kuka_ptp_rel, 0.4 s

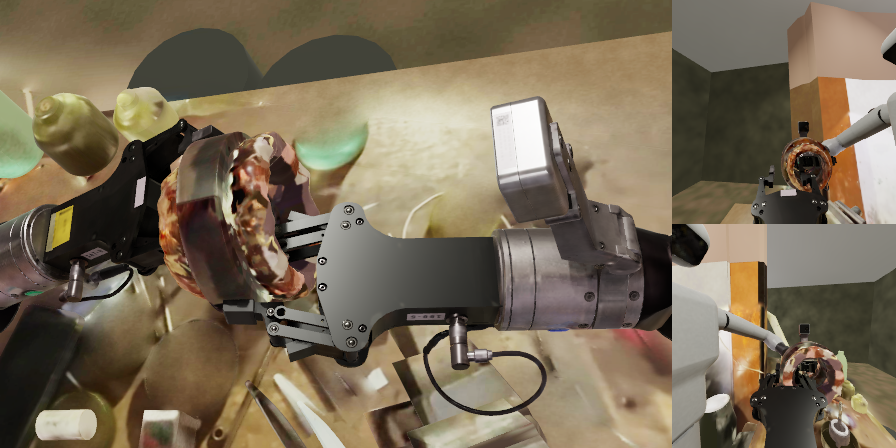R joints 37 48 -58 -97 72 -15 61, 326 8 298, -17 94 31, 98 18 0, 24. L joints -49 61 76 -99 -81 -31 -47, 398 64 291, 18 -94 31, -98 -18 0, 47. Camera 156 -217 715, 42 36 -83, 16 -93 -33

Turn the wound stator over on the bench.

R: GRIP(0.0)
L: PTP_REL {A1 -0.74, A2 -1.39, A3 0.06, A4 -0.54, A5 1.01, A6 0.90, A7 2.23}
L: GRIP(46.2)
